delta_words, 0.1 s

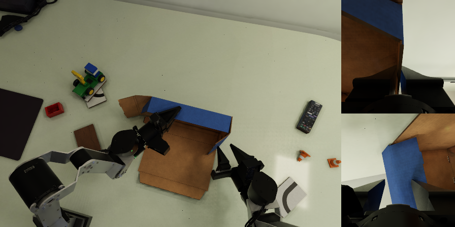R 170 692 140, -28 40 87, -95 -22 -20, 44. L 16 611 241, 75 -2 66, -3 -100 0, 3. Camera 771, -1 94 35, 100 1 0

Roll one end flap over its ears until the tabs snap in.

R left 12 up 3 away 8 tipnear 1 cw 5 tipright 2 open 1 L down 15 near 4 tipnear 3 cw 1 tipleft 2 close 3
